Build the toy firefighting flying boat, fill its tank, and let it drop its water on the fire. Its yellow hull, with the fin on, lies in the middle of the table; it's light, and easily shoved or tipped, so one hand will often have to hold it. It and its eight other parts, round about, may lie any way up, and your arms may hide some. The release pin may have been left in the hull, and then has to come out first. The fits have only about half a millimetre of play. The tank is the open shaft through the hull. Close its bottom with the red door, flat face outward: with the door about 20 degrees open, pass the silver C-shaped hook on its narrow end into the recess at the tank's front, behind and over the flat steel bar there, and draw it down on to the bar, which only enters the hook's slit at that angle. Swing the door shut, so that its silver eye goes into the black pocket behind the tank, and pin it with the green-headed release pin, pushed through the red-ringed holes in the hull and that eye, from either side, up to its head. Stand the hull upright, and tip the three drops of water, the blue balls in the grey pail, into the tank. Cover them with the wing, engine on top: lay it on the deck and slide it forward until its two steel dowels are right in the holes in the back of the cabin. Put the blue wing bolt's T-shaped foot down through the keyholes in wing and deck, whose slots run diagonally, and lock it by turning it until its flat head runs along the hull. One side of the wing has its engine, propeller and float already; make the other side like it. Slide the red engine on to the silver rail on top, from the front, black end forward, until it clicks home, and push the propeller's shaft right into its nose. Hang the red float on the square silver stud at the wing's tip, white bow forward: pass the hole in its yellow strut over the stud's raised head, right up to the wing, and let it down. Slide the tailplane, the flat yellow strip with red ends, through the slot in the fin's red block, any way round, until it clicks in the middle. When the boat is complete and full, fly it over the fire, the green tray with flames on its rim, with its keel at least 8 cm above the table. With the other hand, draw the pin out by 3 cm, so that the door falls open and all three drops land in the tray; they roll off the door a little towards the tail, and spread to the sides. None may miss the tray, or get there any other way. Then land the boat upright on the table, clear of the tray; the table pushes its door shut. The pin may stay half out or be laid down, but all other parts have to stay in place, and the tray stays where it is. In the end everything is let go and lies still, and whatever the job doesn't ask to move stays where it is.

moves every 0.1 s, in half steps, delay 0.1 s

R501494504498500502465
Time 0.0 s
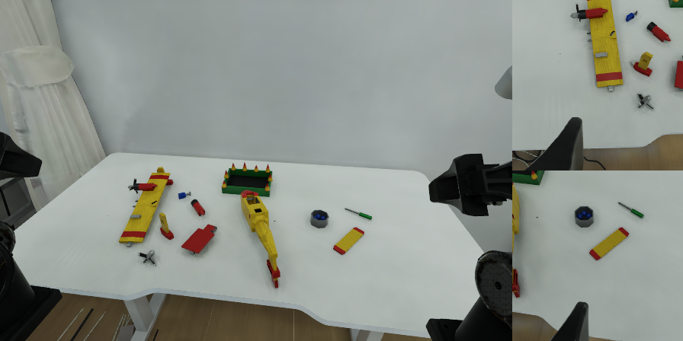C530 R564542316499567574600500502100 L418541328512565575599500484100

R499486508497502504465
R498474518493504509478
R497460527489504511500
R495452539488506514500
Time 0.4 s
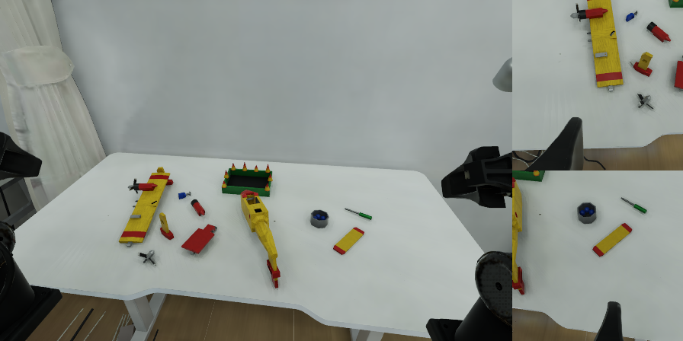C530 R564540318496571570600504501067 L418541328512565575599500484100

R494448549488508514500
R493452557488508514500
R490456562488508514500
R482462567487508512500
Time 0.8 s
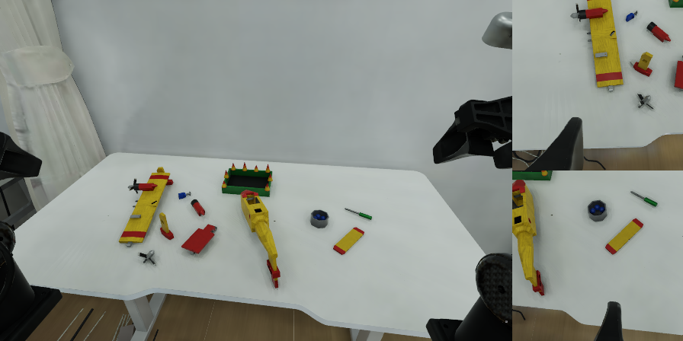C530 R562534325492577563599513497067 L418541328512565575599500484100

R481464569489508509500
R475470574489510509500
R474474578489510508500
R468482581489510508500
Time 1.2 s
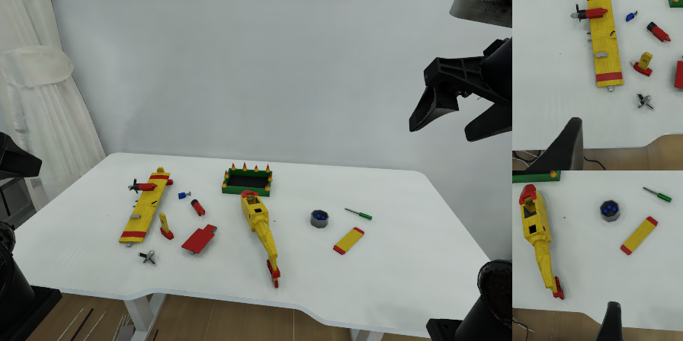C530 R558530336490583556598518491067 L418541328512565575599500484100

R462486582489510508500
R456494582489510506500
R452500581488508504500
R467500559494506503500
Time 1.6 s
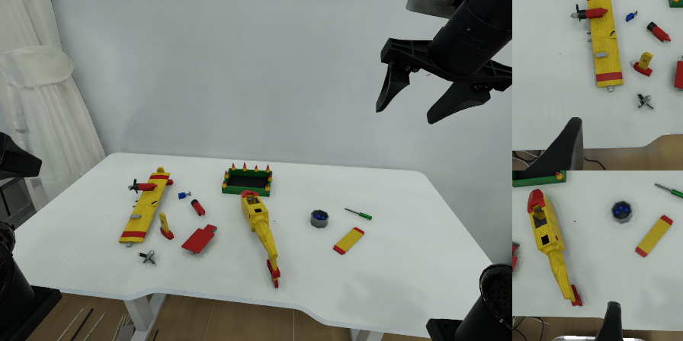C530 R551530348489587548597520485067 L418541328512565575599500484100

R465504557496506501500
R457510560494506501500
R463506553496506501500
R459514554496506501500
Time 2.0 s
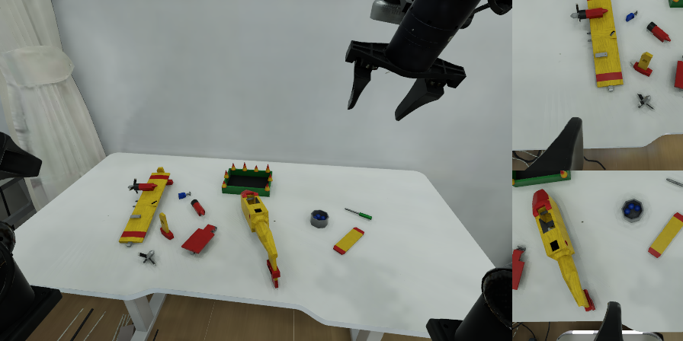C530 R544533356490590542596519480067 L418541328512565575599500484100

R453518557496506501500
R456516552496506501500
R452522551496506501500
R448526551496506501500
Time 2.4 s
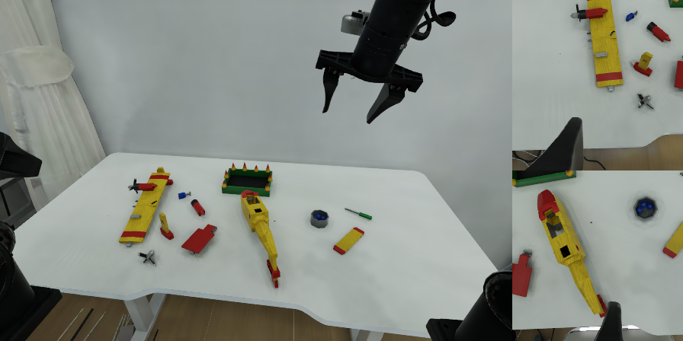C530 R537537363491592537595518476067 L418541328512565575599500484100

R453524544498504500500
R449530543498504498500
R445534543496506499500
R451530539
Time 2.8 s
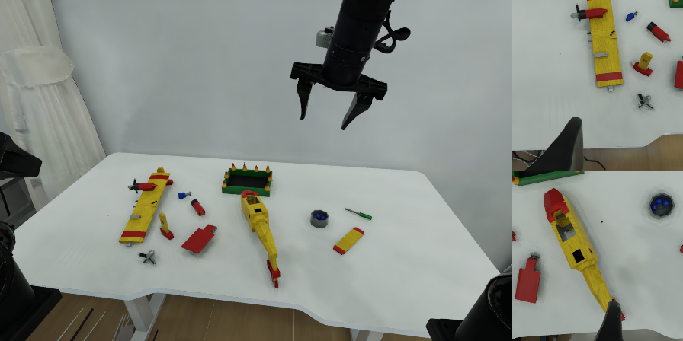C530 R529544369493594533595517473067 L418541328512565575599500484100

R448536537498504498500
R444540538498504498500
R452536533
R450540531498504498500
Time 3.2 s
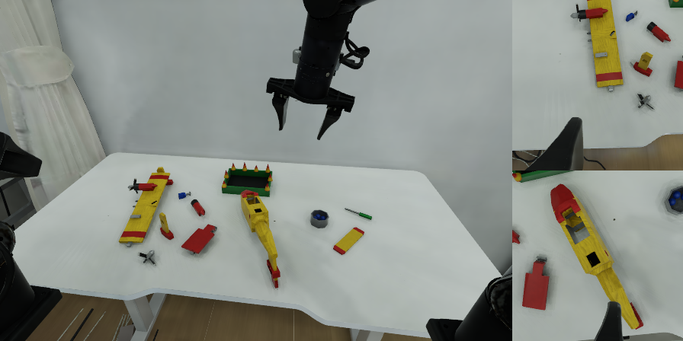C530 R520551373495596529594514470067 L418541328512565575599500484100

R445544529497504496500
R451540525
R450544521500504498500
R448550521500504498500
